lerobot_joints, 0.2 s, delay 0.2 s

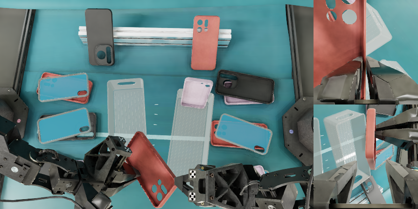R joints 33 -13 16 -28 53 -47, -153 -79 285, 2 68 -73, 0 73 68, 33. L joints -25 -4 25 34 31 -4, -140 29 194, -2 -71 -70, -71 50 -49, 2. Camera -158 -31 790, 28 3 -96, 4 -100 -2
{"right_j1.pos": 33.1, "right_j2.pos": -13.4, "right_j3.pos": 16.0, "right_j4.pos": -27.7, "right_j5.pos": 53.3, "right_j6.pos": -47.2, "right_grip.pos": 48, "left_j1.pos": -25.1, "left_j2.pos": -4.4, "left_j3.pos": 24.9, "left_j4.pos": 33.8, "left_j5.pos": 30.9, "left_j6.pos": -3.8, "left_grip.pos": 4}

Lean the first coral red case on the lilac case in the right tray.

{"right_j1.pos": 33.4, "right_j2.pos": -14.1, "right_j3.pos": 15.5, "right_j4.pos": -27.8, "right_j5.pos": 52.8, "right_j6.pos": -46.9, "right_grip.pos": 49, "left_j1.pos": -26.0, "left_j2.pos": -4.9, "left_j3.pos": 23.7, "left_j4.pos": 32.6, "left_j5.pos": 30.5, "left_j6.pos": -2.4, "left_grip.pos": 0}
